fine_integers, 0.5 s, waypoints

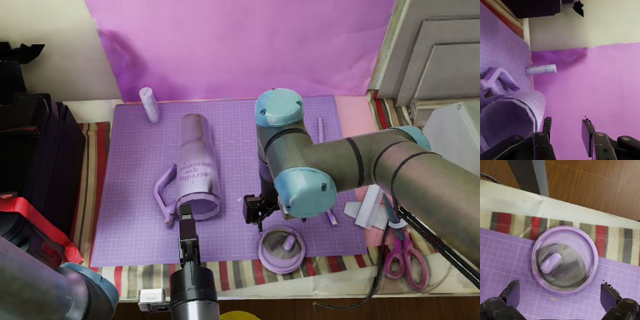R 330 -99 67, -20 -6 -98, -26 96 0, 88. L 308 85 157, 98 16 -9, 10 -8 99, 36. Camera 8 -32 843, 52 2 -85, 0 -100 -2
33024,-9894,6719,3920,-29080,427,8760,30829,8455,15685,12700,13547,13466,3601

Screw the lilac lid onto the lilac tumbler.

32971,-9227,5464,3919,-29071,415,8760,31754,6548,10004,12817,12926,13425,3529
